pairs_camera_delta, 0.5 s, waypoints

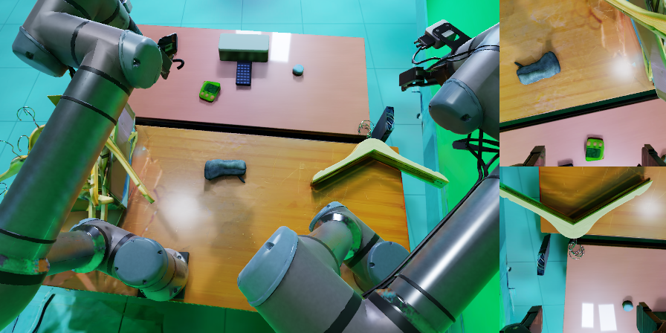R 407 -190 712, 4 -2 100, -100 -3 3, 87. L -249 -238 754, 11 22 97, -94 -30 17, 88. Camera 987, -2 -47 -88

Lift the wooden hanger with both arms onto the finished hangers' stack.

R: position x=-7 y=-1 z=-5 rotation rx=+0.4 ry=-0.7 rz=-1.4 grip=+1 | L: position x=-137 y=+1 z=-7 rotation rx=+7.5 ry=-2.7 rz=-9.5
